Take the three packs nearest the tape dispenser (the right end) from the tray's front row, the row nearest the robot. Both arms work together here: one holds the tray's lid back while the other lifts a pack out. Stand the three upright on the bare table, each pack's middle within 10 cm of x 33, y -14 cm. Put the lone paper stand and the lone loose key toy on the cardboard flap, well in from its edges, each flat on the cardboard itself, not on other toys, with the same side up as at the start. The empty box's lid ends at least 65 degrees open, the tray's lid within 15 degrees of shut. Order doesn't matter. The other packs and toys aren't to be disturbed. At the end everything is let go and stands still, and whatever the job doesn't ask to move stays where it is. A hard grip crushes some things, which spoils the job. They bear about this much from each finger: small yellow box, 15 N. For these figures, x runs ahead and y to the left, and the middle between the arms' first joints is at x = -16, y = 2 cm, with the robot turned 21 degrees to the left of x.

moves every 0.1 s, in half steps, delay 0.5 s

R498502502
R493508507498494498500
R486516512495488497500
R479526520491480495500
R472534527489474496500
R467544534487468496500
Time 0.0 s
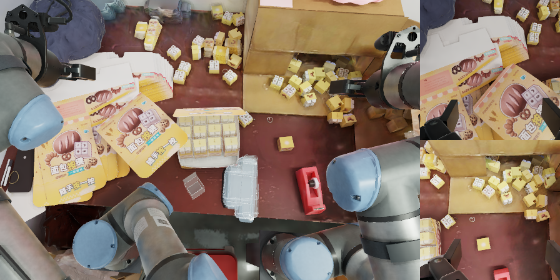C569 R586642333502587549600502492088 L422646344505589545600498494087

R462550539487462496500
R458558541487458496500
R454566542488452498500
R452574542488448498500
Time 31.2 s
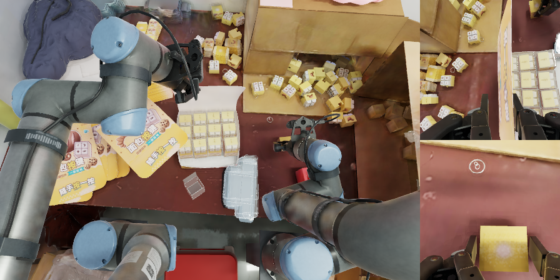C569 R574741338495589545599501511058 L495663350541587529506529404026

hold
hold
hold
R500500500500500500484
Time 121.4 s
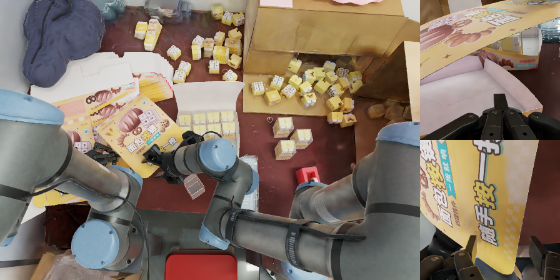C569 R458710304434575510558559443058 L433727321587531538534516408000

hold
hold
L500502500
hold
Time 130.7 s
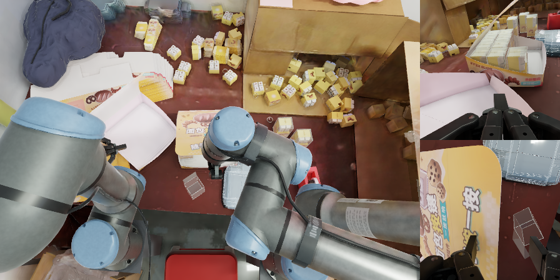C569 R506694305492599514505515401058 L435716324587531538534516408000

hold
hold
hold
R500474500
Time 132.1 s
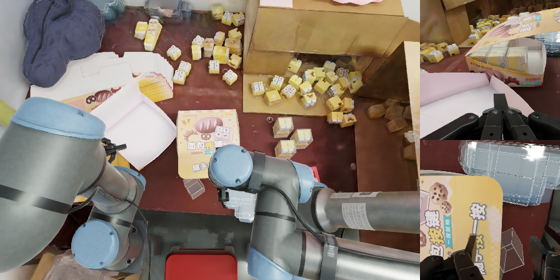C569 R512700296499598517506517402058 L435716324587531538534516408000

L498500500500500500531
L500500500500500498518
L500500500500500500505
hold
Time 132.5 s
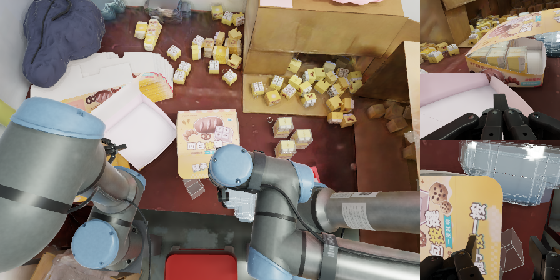C569 R512700296499598517506517402058 L435716324587531538535516408007

hold
hold
hold
hold
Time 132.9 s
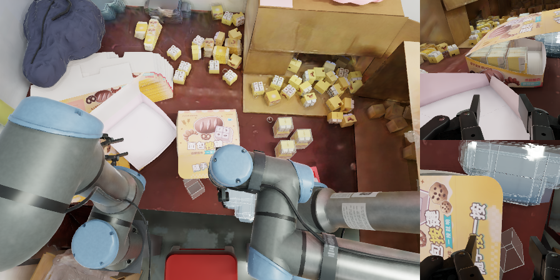C569 R512700296499598517506517402058 L435716324587531538535516408044

hold
hold
hold
hold
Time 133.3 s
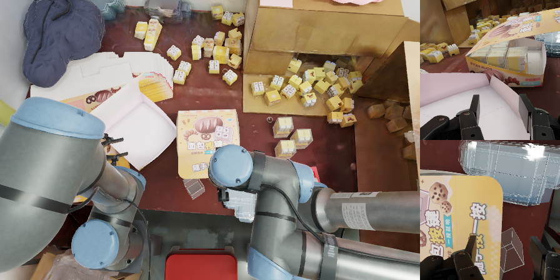C569 R512700296499598517506517402058 L435716324587531538534516408045

hold
hold
hold
hold
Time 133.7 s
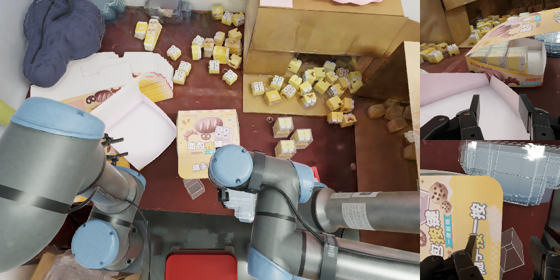C569 R512700296499598517506517402058 L435716324587531538534516408045

hold
hold
hold
hold
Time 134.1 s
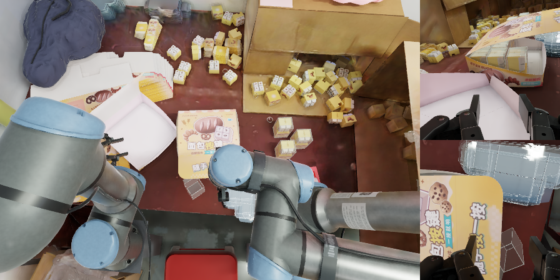C569 R512700296499598517506517402058 L435716324587531538534516408045

hold
hold
hold
hold
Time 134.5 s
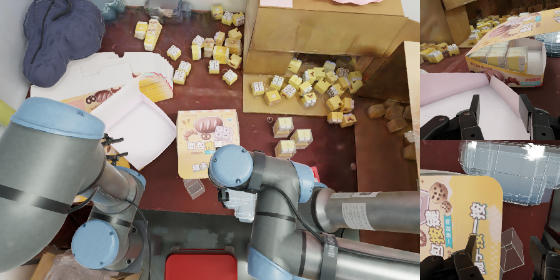C569 R512700296499598517506517402058 L435716324587531538534516408045

done
